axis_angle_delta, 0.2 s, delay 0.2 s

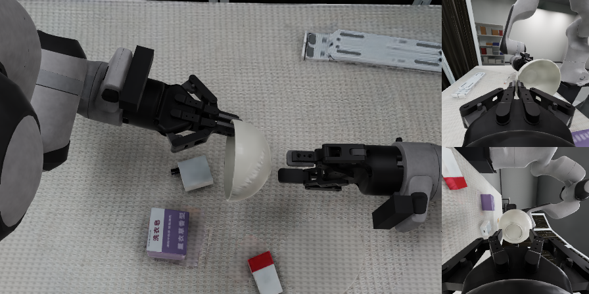R 376 -123 140, 1 100 6, 0 -6 100, 64. L 444 -31 142, -20 -97 -16, -98 19 4, 5. Camera 108 -22 859, 38 0 -92, 1 -100 0

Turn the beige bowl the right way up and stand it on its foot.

right position: 0.1 -1.9 0.0; rotation: 0.99 -0.10 -0.08 1.9; gripper: 6.4
left position: 4.4 -2.0 -1.0; rotation: 1.00 -0.05 -0.04 29.0; gripper: 0.0
